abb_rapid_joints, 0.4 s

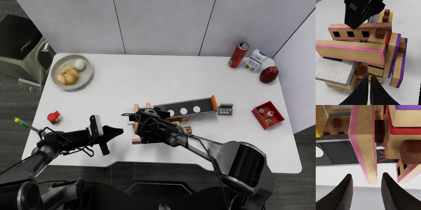R joints 63 113 -89 -32 58 -110, 286 49 154, 51 4 -86, -12 99 -2, 29. L joints 14 74 -18 100 -61 -41, 212 161 146, 36 -80 -49, -92 -40 -1, 0. Camera 2 0 859, 42 3 -91, 4 -100 -1
T_ROB_R: MoveAbsJ [62.6,113.1,-88.7,-32.5,57.7,-109.7], vmax, fine, tool0;
T_ROB_R: g_MoveTo 29.5;
T_ROB_L: MoveAbsJ [13.5,74.2,-17.8,99.7,-61.5,-40.8], vmax, fine, tool0;
T_ROB_L: g_MoveTo 0.0;

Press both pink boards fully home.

T_ROB_R: MoveAbsJ [63.3,112.1,-89.9,-31.5,58.8,-110.1], vmax, fine, tool0;
T_ROB_R: g_MoveTo 30.3;
